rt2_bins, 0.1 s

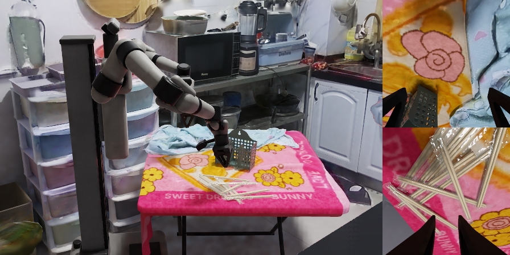R 424 -145 115, 18 -5 -98, 40 92 2, 25. L 303 180 189, -1 1 -100, -1 100 1, 89. Camera 37 -1744 871, 14 93 -34, 99 -15 0

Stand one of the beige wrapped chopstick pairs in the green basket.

0 130 129 125 127 127 142 184 128 128 128 128 128 128 3
